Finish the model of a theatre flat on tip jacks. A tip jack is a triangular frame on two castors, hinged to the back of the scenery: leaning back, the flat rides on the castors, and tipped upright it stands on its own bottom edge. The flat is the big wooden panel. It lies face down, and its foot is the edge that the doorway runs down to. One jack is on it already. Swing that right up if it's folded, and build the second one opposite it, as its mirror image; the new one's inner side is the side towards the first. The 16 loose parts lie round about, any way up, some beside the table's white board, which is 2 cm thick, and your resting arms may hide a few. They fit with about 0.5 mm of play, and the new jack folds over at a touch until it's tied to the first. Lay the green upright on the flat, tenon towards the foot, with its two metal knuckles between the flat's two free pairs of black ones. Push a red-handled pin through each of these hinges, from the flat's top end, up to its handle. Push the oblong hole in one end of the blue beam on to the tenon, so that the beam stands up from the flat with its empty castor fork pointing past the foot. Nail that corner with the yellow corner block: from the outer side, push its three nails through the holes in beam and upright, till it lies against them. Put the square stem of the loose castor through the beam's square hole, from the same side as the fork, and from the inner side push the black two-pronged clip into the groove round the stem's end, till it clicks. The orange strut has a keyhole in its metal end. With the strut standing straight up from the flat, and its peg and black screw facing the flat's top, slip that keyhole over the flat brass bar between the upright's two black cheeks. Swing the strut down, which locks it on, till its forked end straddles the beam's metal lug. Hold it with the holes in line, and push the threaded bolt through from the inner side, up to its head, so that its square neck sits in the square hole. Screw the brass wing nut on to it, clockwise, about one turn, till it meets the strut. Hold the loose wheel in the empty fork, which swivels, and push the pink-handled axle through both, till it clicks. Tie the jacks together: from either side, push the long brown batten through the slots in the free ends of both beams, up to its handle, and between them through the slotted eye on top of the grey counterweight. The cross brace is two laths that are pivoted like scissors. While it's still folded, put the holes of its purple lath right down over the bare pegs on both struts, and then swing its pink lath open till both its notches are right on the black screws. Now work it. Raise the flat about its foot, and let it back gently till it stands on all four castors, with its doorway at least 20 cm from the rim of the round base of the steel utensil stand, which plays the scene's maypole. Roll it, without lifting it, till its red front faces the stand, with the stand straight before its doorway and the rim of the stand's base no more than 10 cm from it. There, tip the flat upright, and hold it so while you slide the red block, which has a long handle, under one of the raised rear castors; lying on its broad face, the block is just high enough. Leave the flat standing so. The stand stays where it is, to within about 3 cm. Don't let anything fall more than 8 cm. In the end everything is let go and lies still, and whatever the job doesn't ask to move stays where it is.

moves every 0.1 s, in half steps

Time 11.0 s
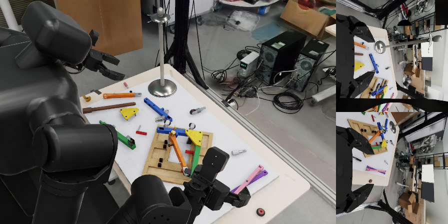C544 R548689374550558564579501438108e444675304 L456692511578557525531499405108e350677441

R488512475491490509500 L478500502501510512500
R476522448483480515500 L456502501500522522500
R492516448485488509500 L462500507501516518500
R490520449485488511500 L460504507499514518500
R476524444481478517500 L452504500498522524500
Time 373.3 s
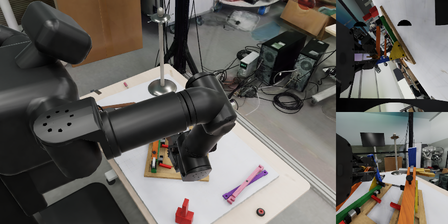C544 R498710453468521592501598478018e526611368 L483710454600500492507450586019e345673436

R494500498 L508498497
R492500499 L508498497
R492500499 L506498498
R490500499 L506498498
R490500499 L504498498
R490500499 L504498498
R490500499 L504498498
R490500499 L504498498
R490500499 L504498498
R490500499 L504498498
R490500499 L504498498
R490500499 L504498498
R490500499 L504498498
R490500499 L506498498546502497490
R490500499 L506498498592502491490
R490500501 L506496500604502490490
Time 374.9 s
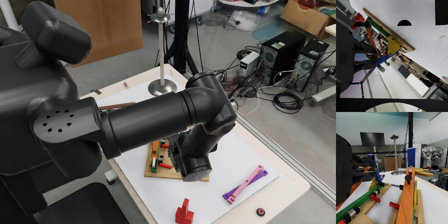C544 R498710453468521592501598478018e526611368 L483711454600501492505417556019e346674436

R490500501 L506494498604500490490
R490500499 L506492498604500490490
R488500499 L504494496602502490490
R488500499 L506494494602502490490
R488500499 L506494496604500490490
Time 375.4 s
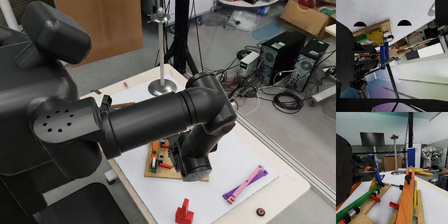C544 R498710453468521593501598478018e526611368 L483711454600501492498408460019e346675435

R490500501 L506494496603500488490
R490500501 L508494495601502488490
R490500499 L508494495602502490490
L504498500604500490490
L504498500604500490490
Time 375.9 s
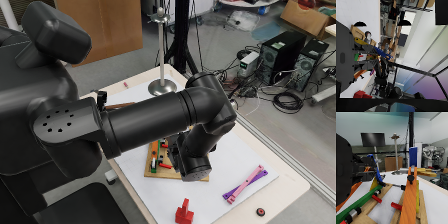C544 R497710452467521592500598478018e526611368 L484711454600501492492484402019e350677436

L504498502604500490490
L504498502604502490490
L504496500606502490490
L502496500606502490490
L502494502604502490490
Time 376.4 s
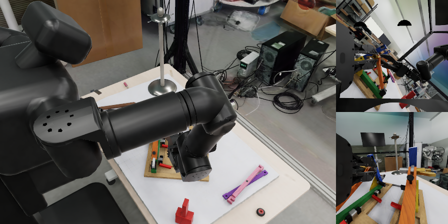C544 R497710452467521592501598478018e526611368 L485711454600500492494567426019e352678439

L502494502606500490490
R496498502 L502494500604500490490
R496498502 L500494500604500492490e472482498
R496498502 L500494500604500492490e470480498
R496498502 L500494498558500494490
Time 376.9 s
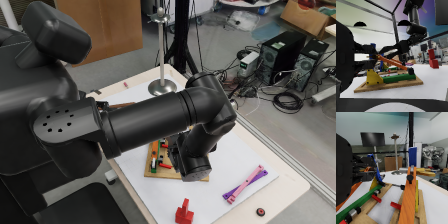C544 R497710452467521592501598478018e526611368 L485711454600500491501598520019e347675439

R496498502 L500494498512498497490
hold
hold
hold
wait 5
L502498498546502497490
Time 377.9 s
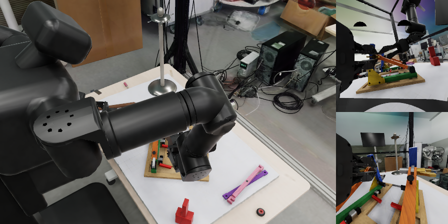C544 R497710452467521592500598478018e526611368 L485710454600500492502597522019e347675438

L504498498592502493490
L502496496602500490490
L502496496602498490490e490492501
L500498496556500494490e493494509
L500498494512502497490
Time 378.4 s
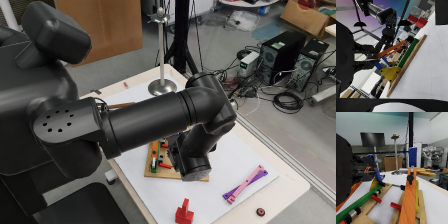C544 R497710453468521592500598478018e526611368 L485710454600500492507552585019e344673437

hold
hold
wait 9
L502500496546500497490
L502500496592500493490
L500500496556500494490
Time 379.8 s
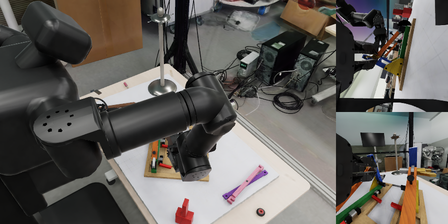C544 R497710453467521592500598478018e526611368 L485710454600500492508516598019e345673436

L500500498512500497490e501500514
Le499500514
hold
L502500498546502497490
L502500498592502493490
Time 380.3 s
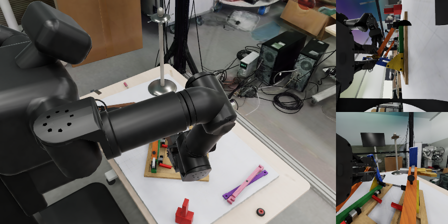C544 R497710453468521592501598478018e526611368 L486710454600500493507493600019e345673440

L502500498558500494490e513464694
R496500498 L496500494530506498490e514472627
L500500494508506499490e506492528
hold
hold
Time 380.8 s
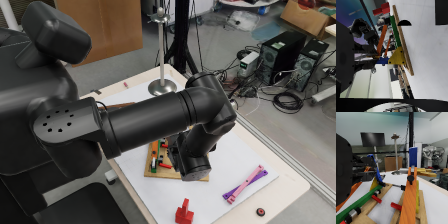C544 R497710453467521592501598478018e526611368 L485710454600500492507474596019e348668464

L491504511548500498490
L500500498546500497490
R492500499 L483504509588504495490e718362758
R486498499 L477502510574504496490e683382687
R480500502 L500500500500500500490
